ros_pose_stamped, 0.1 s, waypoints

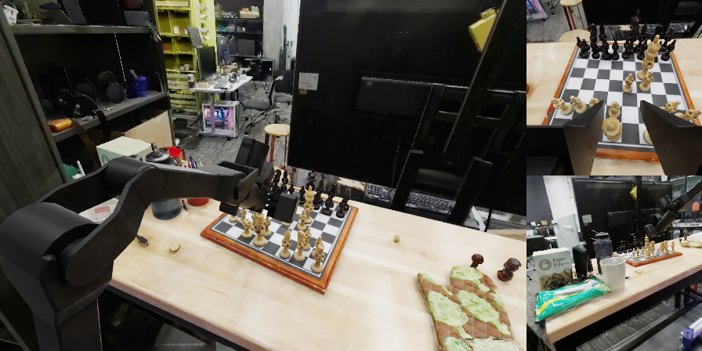R 499 -40 151, 76 -6 -64, -7 -100 1, 41. Camera -14 -216 541, 82 30 -49, 37 -93 4
pose: {position: {x: 0.4992, y: -0.0397, z: 0.1509}, orientation: {x: 0.905, y: -0.030, z: 0.423, w: 0.018}}
gripper: {position: 0.0408}

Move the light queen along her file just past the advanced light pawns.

pose: {position: {x: 0.4556, y: -0.0229, z: 0.1330}, orientation: {x: 0.908, y: -0.031, z: 0.418, w: 0.014}}
gripper: {position: 0.0416}
